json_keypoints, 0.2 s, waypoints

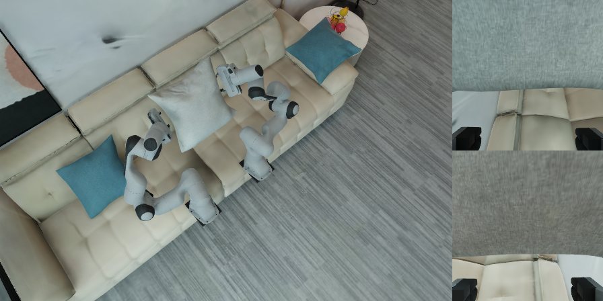R 341 -213 1065, 60 60 -53, 69 -4 73, 78. L 333 197 1079, 60 -60 -53, -69 -5 -72, 78. Camera -700 583 2792, 34 -28 -90, -64 -77 0
{"right": {"points": [269.8, -284.9, 1129.3, 307.6, -211.0, 1029.8, 375.0, -214.7, 1100.8]}, "left": {"points": [261.3, 269.2, 1142.4, 299.5, 195.0, 1043.2, 366.9, 199.7, 1114.0]}}

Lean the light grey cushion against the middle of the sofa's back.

{"right": {"points": [289.2, -252.9, 1092.4, 324.8, -174.8, 995.3, 391.9, -178.2, 1066.7]}, "left": {"points": [283.6, 242.1, 1097.6, 319.3, 163.7, 1000.7, 386.2, 167.0, 1072.1]}}
